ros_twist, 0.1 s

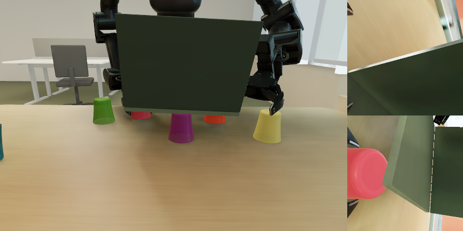R 142 -125 27, 84 41 -35, 44 -90 0, 72. L 360 193 93, 61 -53 -60, -65 -76 0, 107. Camera 916 3 261, -95 -1 -31, -1 100 1

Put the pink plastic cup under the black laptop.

right_twist: {linear: {x: 0.094, y: 0.041, z: -0.011}, angular: {x: 0.00, y: 0.00, z: 0.00}}
right_gripper: {position: 0.049}
left_twist: {linear: {x: 0.000, y: 0.000, z: 0.000}, angular: {x: 0.00, y: 0.00, z: 0.00}}
left_gripper: {position: 0.107}
